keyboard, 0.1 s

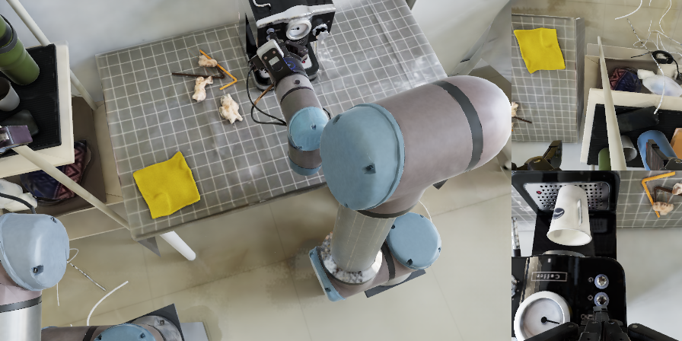R 42 752 620, -21 26 94, -98 0 -22, 1. L -431 585 265, -17 88 45, -94 -1 -33, 88. Camera 1743, 0 93 36, 100 0 0

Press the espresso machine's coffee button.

R> a1 x1
